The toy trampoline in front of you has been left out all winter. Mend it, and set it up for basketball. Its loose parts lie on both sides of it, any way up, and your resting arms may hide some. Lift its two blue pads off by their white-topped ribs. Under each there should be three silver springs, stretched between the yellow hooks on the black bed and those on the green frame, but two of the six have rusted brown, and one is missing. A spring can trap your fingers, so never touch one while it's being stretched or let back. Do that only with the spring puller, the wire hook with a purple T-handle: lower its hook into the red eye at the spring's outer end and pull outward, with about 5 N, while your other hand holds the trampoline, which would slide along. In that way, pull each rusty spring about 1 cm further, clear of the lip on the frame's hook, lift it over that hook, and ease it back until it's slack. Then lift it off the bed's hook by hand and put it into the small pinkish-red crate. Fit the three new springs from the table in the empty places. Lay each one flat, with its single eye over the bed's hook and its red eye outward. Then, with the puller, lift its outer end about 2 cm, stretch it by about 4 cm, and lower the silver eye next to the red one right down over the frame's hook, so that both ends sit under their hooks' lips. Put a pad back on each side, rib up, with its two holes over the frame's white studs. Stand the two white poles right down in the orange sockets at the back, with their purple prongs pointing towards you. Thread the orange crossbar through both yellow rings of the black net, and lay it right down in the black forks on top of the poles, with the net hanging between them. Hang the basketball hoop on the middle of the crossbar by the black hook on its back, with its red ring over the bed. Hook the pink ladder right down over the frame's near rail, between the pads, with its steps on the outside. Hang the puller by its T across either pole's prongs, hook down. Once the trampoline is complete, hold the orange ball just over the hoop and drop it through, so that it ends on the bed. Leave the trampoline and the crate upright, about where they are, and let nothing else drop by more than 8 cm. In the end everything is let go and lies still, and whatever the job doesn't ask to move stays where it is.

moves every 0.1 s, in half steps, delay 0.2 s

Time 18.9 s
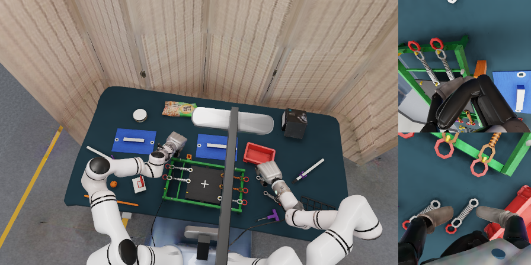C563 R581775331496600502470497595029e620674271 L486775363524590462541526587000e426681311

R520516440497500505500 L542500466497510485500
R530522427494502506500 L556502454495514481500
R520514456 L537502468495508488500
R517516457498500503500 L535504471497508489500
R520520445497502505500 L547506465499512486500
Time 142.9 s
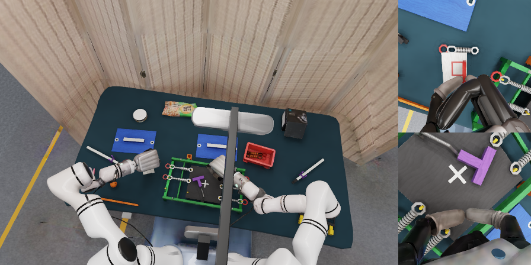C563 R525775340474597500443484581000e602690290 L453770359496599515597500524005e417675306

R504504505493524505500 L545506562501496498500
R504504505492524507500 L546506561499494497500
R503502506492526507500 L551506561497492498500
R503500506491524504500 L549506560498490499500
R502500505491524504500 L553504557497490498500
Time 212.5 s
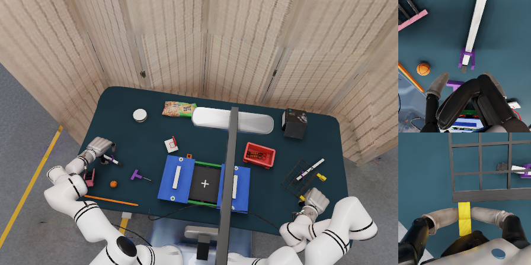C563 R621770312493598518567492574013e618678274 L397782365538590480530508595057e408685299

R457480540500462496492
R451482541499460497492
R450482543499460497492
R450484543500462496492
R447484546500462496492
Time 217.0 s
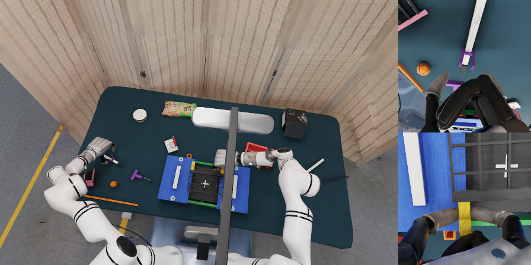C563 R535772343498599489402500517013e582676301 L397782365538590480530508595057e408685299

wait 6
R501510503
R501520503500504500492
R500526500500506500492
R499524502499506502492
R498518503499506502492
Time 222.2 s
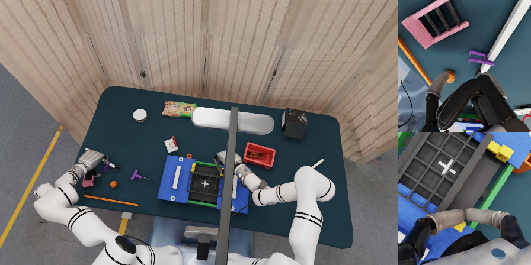C563 R529770347464593491469497595000e588672299 L390784350538590480530508595057e403686292

R496502502490536501500
R496504495490536501500
R498504492491538500500
R498506487491532500500
R500506488494524499500
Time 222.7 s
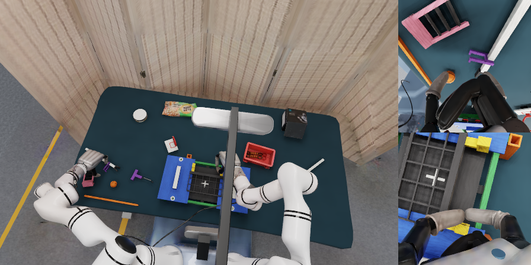C563 R528771346461592494499505600000e577672302 L390784350538590480530508595057e403686292

R500506491495520497500
R498508495497514498500
R499510497498510499500
R501510498500508500500
R500504500
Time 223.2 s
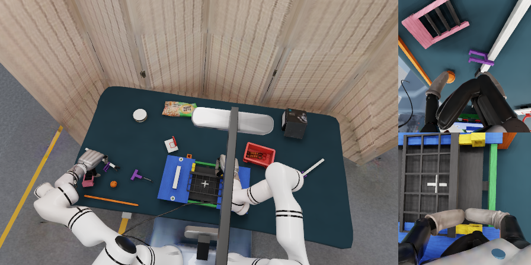C563 R528774344462592496515510598000e570673304 L390784350538590480530508595057e403686292

hold
hold
hold
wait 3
L496500479501500498461
L490500460500500496461
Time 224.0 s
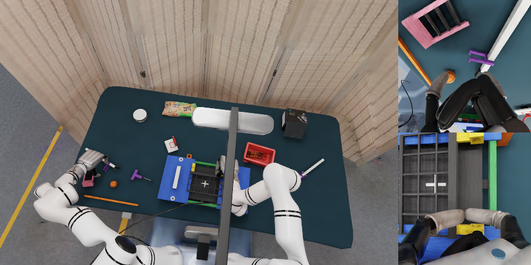C563 R528774344461592497516510598000e569675304 L390784350538590480530508595057e402686292

L482502439500496496485
L479500431
L482500446501496498500
L477502450504494500500
L471506442505494503500
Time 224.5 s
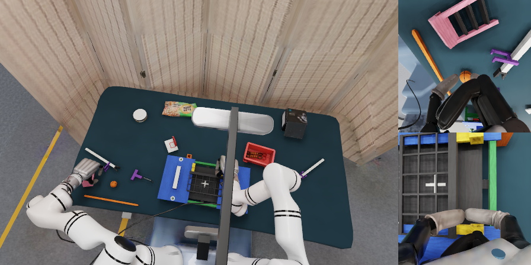C563 R528774344461592497516510598000e569675304 L386784337540590481530507595020e398686286

L471506445503492502500
L473508459505492503500
L472512468507490504500
L475516472506490506500
L481512478504494505500
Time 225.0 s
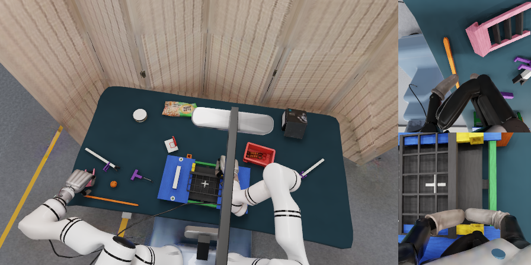C563 R528774344461592497516510598000e569675304 L379786325537592487524504597020e395688280

L489508487
L489508491503496502500
L490508494503494502500
L490510494502494501500
L490510494503496502500
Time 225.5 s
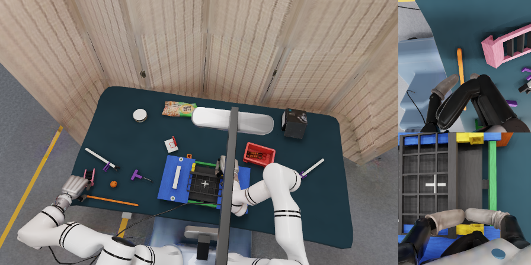C563 R528774344461592497516510598000e569675304 L375788321534594491520502598020e394691276

L490510494
L491508492501496503500
L491506495
L495504497
hold
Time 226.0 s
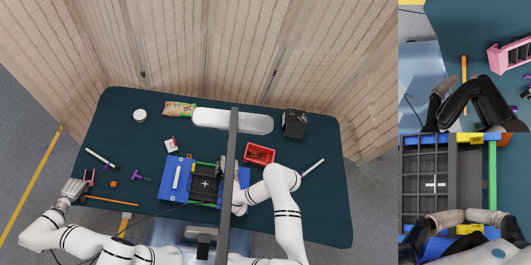C563 R528774344461592497516510598000e569675304 L373790320532595493518501598020e393693274

hold
hold
R499508493 L500516500503498499500
R502514485 L499528502
R506520478 L501538498
R507522476 L498538499
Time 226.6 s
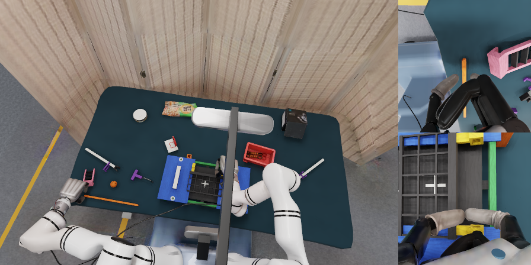C563 R528775343461592498516509598000e569676304 L372793320532595495517500598020e394696272

R504516484 L501528498
R504510489 L501520498
R502506492 L500512500500498500491
R501510489 L501510498500500500491
R501510489 L501508498500500500485
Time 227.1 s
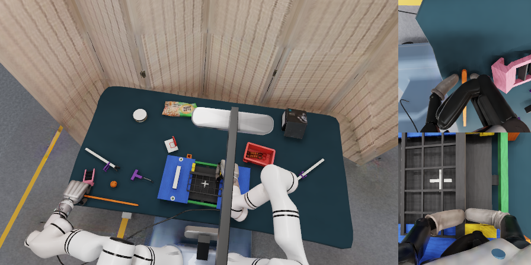C563 R529778340461592498516509598000e568679304 L372799320532595495517499599019e396703269

R505508491 L501506498499500502489
R503504495
R502504497
R502502497
hold
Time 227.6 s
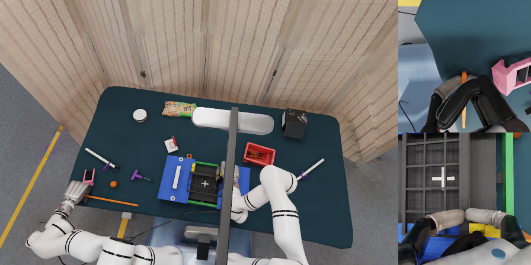C563 R529779338461592497516510598000e568680304 L372799320532595495517499599007e396704269

L499488497
L499478497
L499470502
L501482503
L499486502
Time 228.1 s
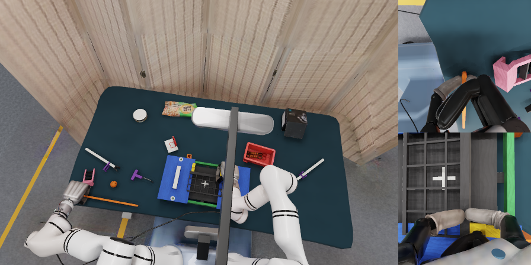C563 R529779338461592497516510598000e568680304 L372796320532595495517500599007e395701270

L499486502
L499482502
L499484502
L500484500
L500484500
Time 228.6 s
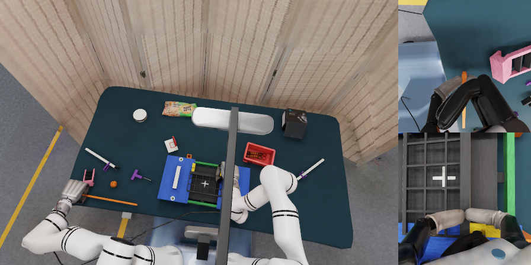C563 R529779338461592497516510598000e568680304 L372793320532595495517500599007e394696272

L500490500
L499496502
hold
hold
hold
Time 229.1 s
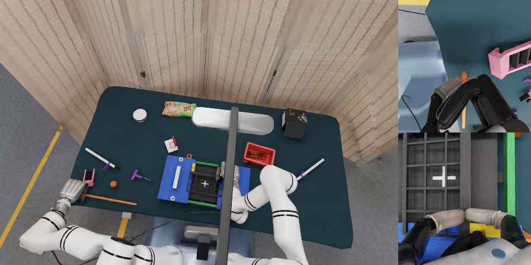C563 R529779338461592497516510598000e568680304 L372791320532595495517500599007e394693274

R500502500 L521492516499500497498
R499502497 L539486533499500493498
L549480548499498493498
L549480551499498493498
L554478551499498493498
L553478548500498496498
L555476545498498495498
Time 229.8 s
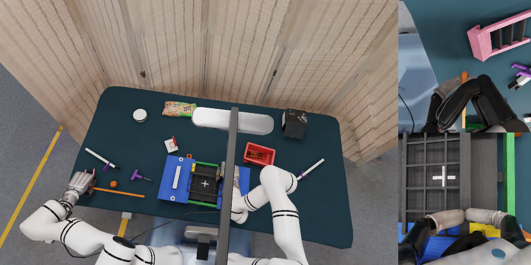C563 R529779338461592497516510598000e568680304 L386787331537593494516500599007e396686282

L557474546499498493498
L533482530
L535484527498500499498
L546482528496498500498
L563472543497500498498
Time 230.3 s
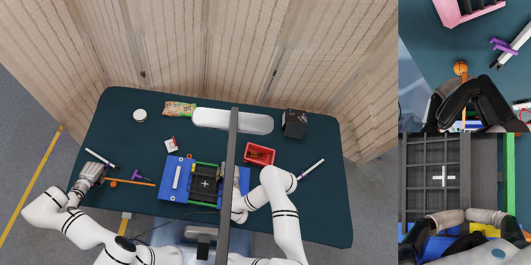C563 R529779338461592498517509598000e568681304 L395783338540591493515502599007e399678289

L537482528
L538484526496500502498
L548484529493498505498
L566476542494500503498
L540484527
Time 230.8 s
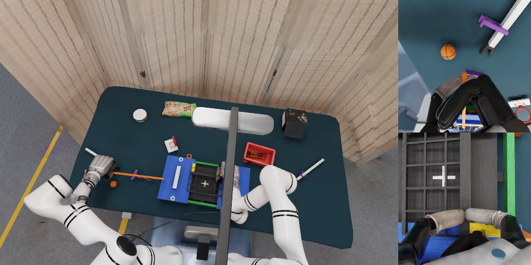C563 R529779338461592498517509598000e568681304 L409778346538592488514507599007e406670296

L539486529496502502498
L547488535494502506498
L563482547496502507498
L542488528
L542492528496500502498
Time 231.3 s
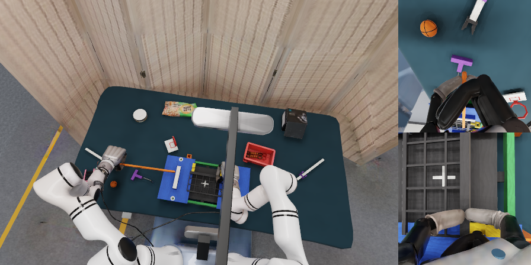C563 R529779338461592498517510598000e568681304 L420775354533593484515511598007e414663302

L544496532494500506498
L555492538494502506498
L536496525
L524508518496502502498
L519520515
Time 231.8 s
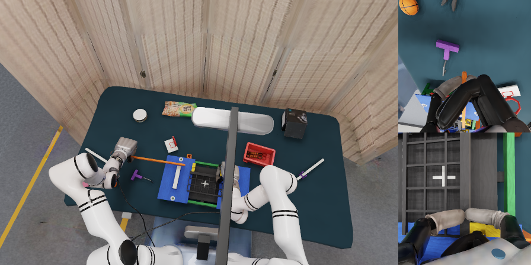C563 R529779338461592498517510598000e568681304 L430773362530594481515515598007e424660307

L520520514498500503498
L516516509
L510514506
L503514502
L501516498
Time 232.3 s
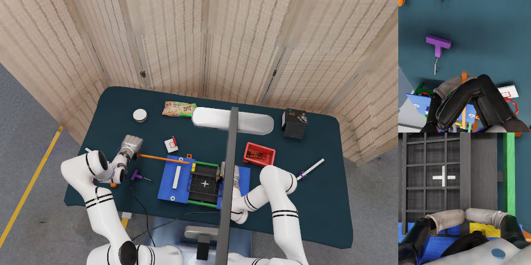C563 R529779338461592498517510598000e568681304 L433777365528594480515516597007e429663310

L499516497
L500516500
L500514500
L500508500
hold
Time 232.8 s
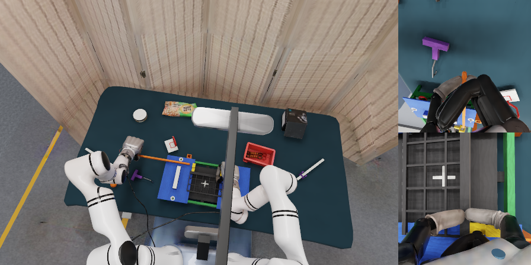C563 R529779338461592498517510598000e568681304 L433780365528594480515517597007e429666311

hold
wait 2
L503500499509502496498
L504500498519502495498
L503502490520502493498
L508502491521502491498
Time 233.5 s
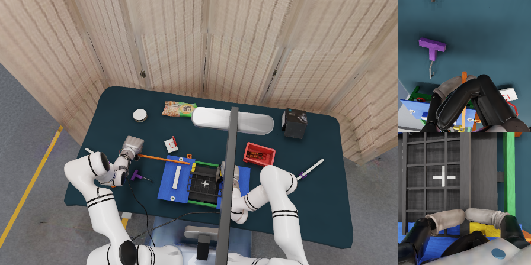C563 R529779338461592498517509598000e568681304 L433780365529595486516509598007e427669311

L503502495512500495498
L503504495
L505500498
L511500497
L515500497
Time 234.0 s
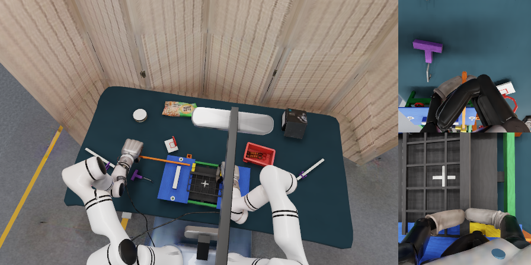C563 R529779338461592498517509598000e568681304 L434780364532595494517500599007e424674310

L517500498
L513500498
L511500497
L511500497
L508500498
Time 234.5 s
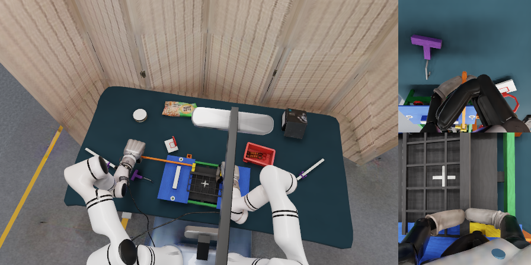C563 R529779338461592498517509598000e568681304 L437780364532595494517500599007e425674310

L505500498
hold
hold
L515500497
L530500496
L548500493
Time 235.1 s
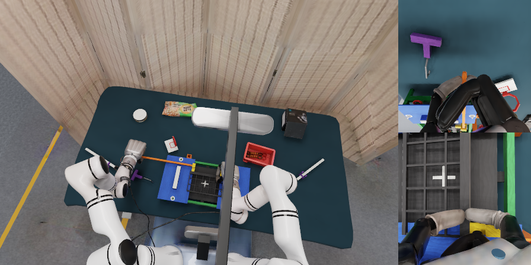C563 R529779338461592498517509598000e568681304 L438780363532595494516500599007e427674311

L556500490
L561500489
L561500489
L561500489
L561500489
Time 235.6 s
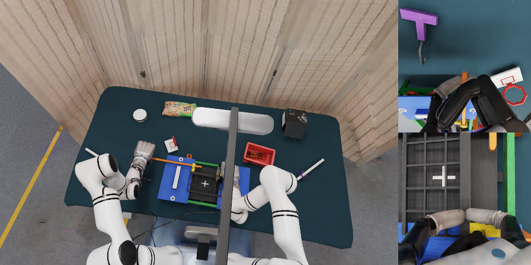C563 R529779338461592498517509598000e568681304 L453780361532595494517500599007e434675314

L559500490
L553500491
L539500492
L531500494
L526500494
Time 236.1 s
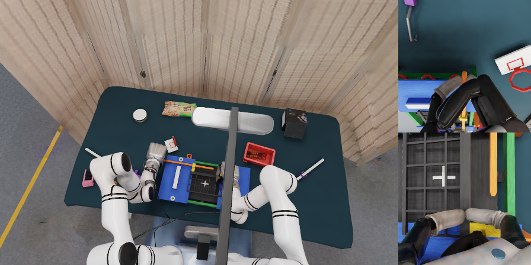C563 R529779338461592498517509598000e568681304 L464780359532595494517500599007e442677315

L524500495
L518500496
L515500497
L515498497
L515498497
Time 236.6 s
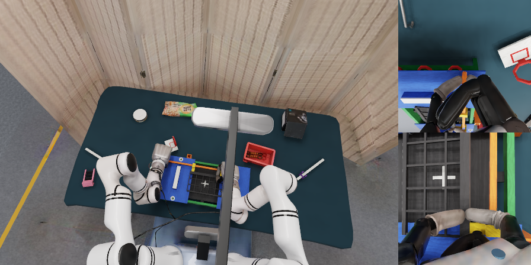C563 R529779338461592498516509598000e568681304 L469780358532594494517500599007e445678316

L510500499
L510500499
L510500499
L507498499
hold
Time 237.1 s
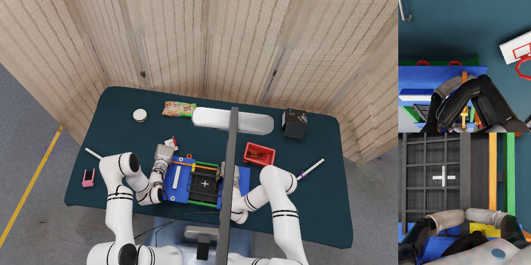C563 R529779338461592498516509598000e568681304 L472780358532594494517501599007e447678316

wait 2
L510500499
L517500498
L525500496
L531500494
L528500495
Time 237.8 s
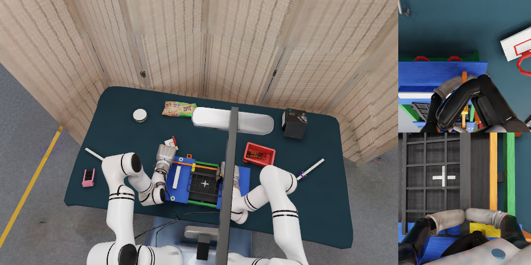C563 R529779338461592498516509598000e568681304 L474780357532595494517500599007e450678316

L524500498
L513500498503500499514
L505498498503500499509
L500494500500500500517
L500490500498500499514
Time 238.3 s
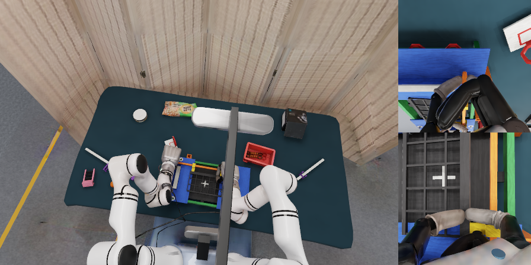C563 R529779338461592498517509598000e568681304 L479780356532594495517499599008e453679316

L499480502500500500508
L500472500
L501468503
L500466504
L516480500499500493500
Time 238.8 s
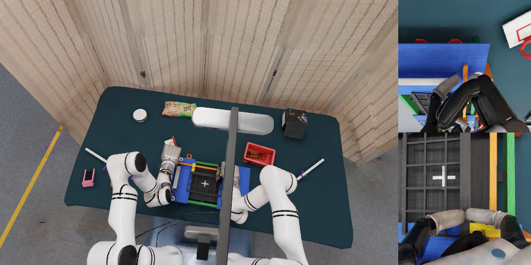C563 R529779338461592498517509598000e568681304 L479774356532594495517500599017e452675316

L532494495497500485500
L553502488495502476500
L562504487493502471500
L570504487494502469500
L570504487494500469500
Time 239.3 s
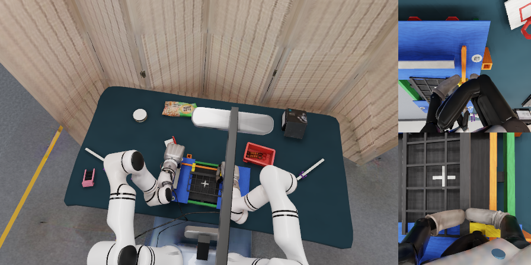C563 R529779338461592498516509598000e568681304 L489773355547588492517500599017e451674316

L544504491495500481500
L543504490495500481500
L556504490494500474500
L556506486496502475500
L544504491497502480500
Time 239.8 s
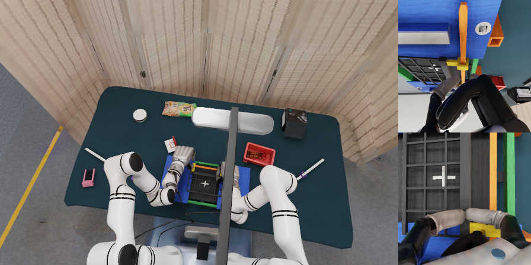C563 R529779338461592498516509598000e568681304 L504773352566574489517500599017e450679316

L524514495499500490500
L508526498
L501534498
L498536499
L499530497
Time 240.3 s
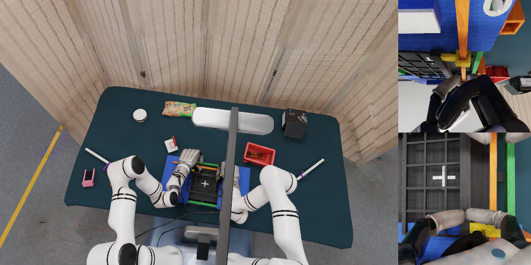C563 R529779338461592498516509598000e568681304 L510777351572568488517499599017e450686316

L499522497
L499510497500500500491
L498504499499500502491
hold
hold
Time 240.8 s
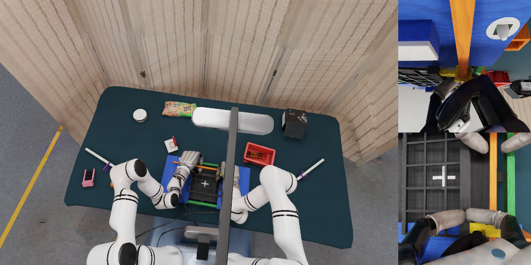C563 R529779338461592498516509598000e568681304 L510781351572568488517499599015e451690315

hold
hold
L498502499498500499488
L498502499498500499488
hold
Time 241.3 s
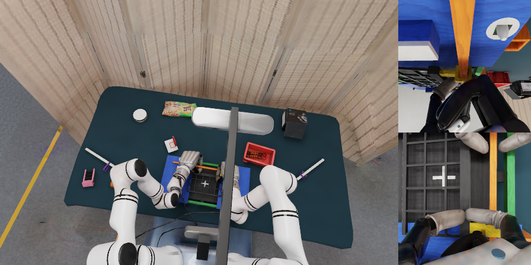C563 R529779338461592498516509598000e568681304 L510781351572568487517500598007e451690315

hold
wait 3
L505500498
L511500497
L518500496
L526500494
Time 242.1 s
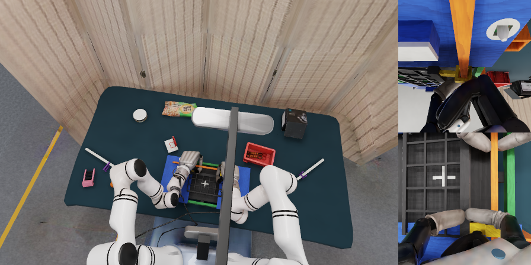C563 R529779338462592498517509598000e568681304 L510781351572569488517500599007e452690315

R497502498 L534500492
R495502497 L536500488
R494502494 L533500486
R494502494 L522500489
R494502494 L518500492
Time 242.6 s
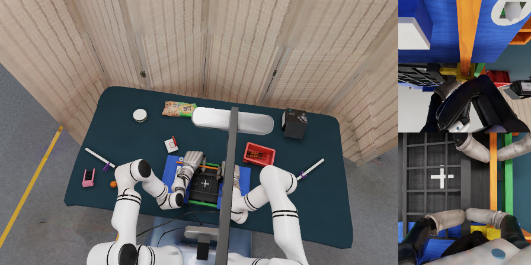C563 R530779339462592498517509598000e568681304 L515781350572568488517500599007e455690315

R496502495 L520500493
R495502497 L517498494
R495502497 L517498494
R495502497 L519498495
R495502497 L515498494
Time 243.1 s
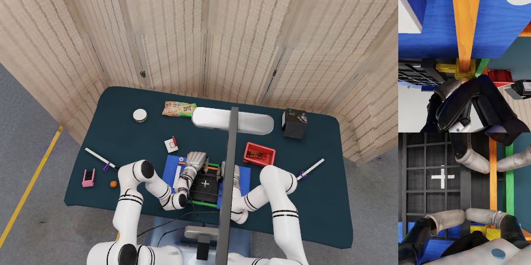C563 R530779338462592498517509598000e568681304 L518781350572568488516500599007e457691314

R495502497 L509498496
R495502497 L506500497
R495502497 L506500497
R495502497 L506498497
R495502497 L506498497
R495502497 L506498497
R495502497 L504500498
R495502497 L504500498
R495502497
R495502497
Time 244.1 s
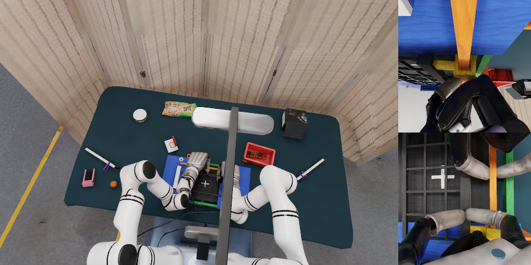C563 R530779338462592498517509598000e568681304 L519781349572568488517500599007e458691314

R495502497 L501498498500502500514
R495502497 L501498498500502500509
R495502497 L498494499500500500517
R495502497 L492492502500500500514
R495502497 L493482505502500501509
R496502495 L492474507
R495496502 L491460511
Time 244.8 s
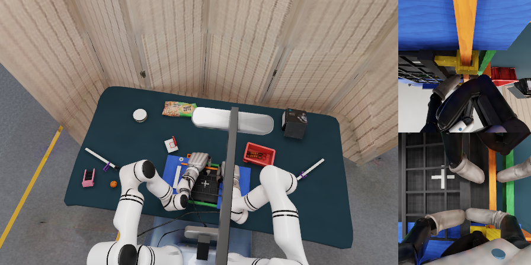C563 R530779338462592498517509598000e568680304 L520780348572568485519501598018e457689315

R493492505 L492454514
R492474509 L493458512
R493458512 L493464512
R497450517 L468478516504502505508
R498454512 L442486522504508509508
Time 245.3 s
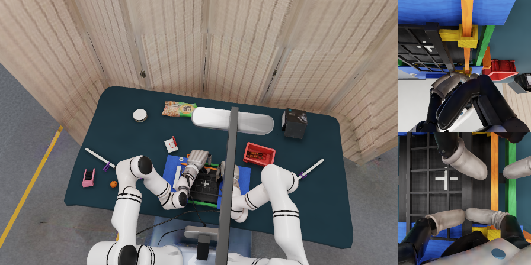C563 R529775339462592496516511598000e569676304 L519771348571568485520501598019e453681316

R512464511503500499540 L422494525505512512505
R526472510504498498540 L421494526507512513500
R535478511502496497540 L419496525507512516500
R549478511503494495529 L420494524507514516500
R561476514506492494518 L418494523508514514500
